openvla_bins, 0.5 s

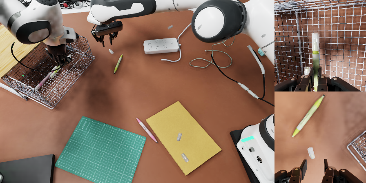R -159 -255 928, -4 53 84, -91 32 -25, 40. L -378 -130 867, -24 49 84, 87 49 -3, 12. Camera 716, -3 -53 -85

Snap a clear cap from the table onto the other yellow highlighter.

128 128 128 128 128 128 114 128 129 130 128 128 128 0
